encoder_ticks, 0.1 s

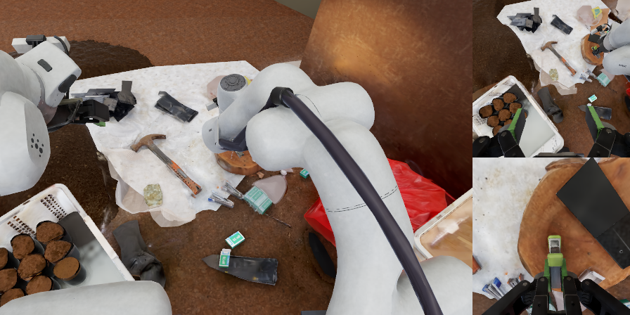R joints 24 57 -3 -94 -2 156 -6, 643 0 91, 12 -1 -99, 52 -85 7, 15. L joints 6 -64 7 -161 0 126 8, 347 302 588, 49 -2 -87, 4 -100 5, 88. Camera -111 17 1144, 55 -2 -83, -3 -100 0
2323,2693,2014,981,2021,3827,1978,15,2116,1324,2126,216,2046,3478,2144,88

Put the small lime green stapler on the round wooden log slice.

2325,2727,2012,1018,2028,3828,1988,0,2116,1324,2126,216,2046,3478,2144,88
